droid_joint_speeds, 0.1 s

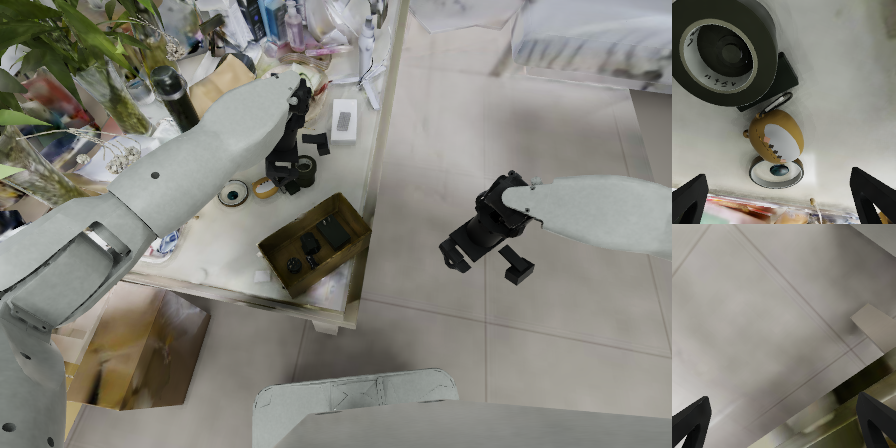R joints -63 -67 97 120 60 54 51, 391 -242 519, 0 0 -100, -50 87 -1, 89. L joints 53 29 -66 -78 -49 45 99, 632 139 530, -1 24 -97, -100 -3 0, 89. Torso joints -611. Base. Head -6 63. Camera 162 52 1158, 44 -5 -90, -10 -100 1

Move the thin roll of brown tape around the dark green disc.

[0.00, 0.00, 0.00, 0.00, 0.00, 0.00, 0.00, 0.00, 0.00, 0.00, 0.00, 0.00, 0.00, 0.00, 0.00, 0.00, 0.000, -0.013, -0.047, 0.00, 0.00, 0.00]
